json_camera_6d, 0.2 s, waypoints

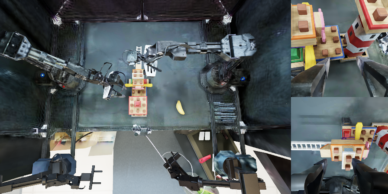R -2 -147 849, -28 19 94, 2 98 -19, 47. L -117 -27 907, 75 36 55, -15 91 -39, 39. Camera 1035, 1 -19 -98
{"right": {"position": [-0.002, -0.147, 0.849], "rotation": [0.961, 0.038, 0.273, 0.015, 0.981, -0.191], "gripper": 0.047}, "left": {"position": [-0.117, -0.027, 0.907], "rotation": [0.640, -0.207, -0.740, -0.151, 0.910, -0.386], "gripper": 0.039}}

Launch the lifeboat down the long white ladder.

{"right": {"position": [0.028, -0.174, 0.844], "rotation": [0.952, 0.054, 0.301, 0.008, 0.980, -0.200], "gripper": 0.047}, "left": {"position": [-0.121, -0.029, 0.902], "rotation": [0.704, -0.156, -0.692, -0.152, 0.919, -0.363], "gripper": 0.038}}
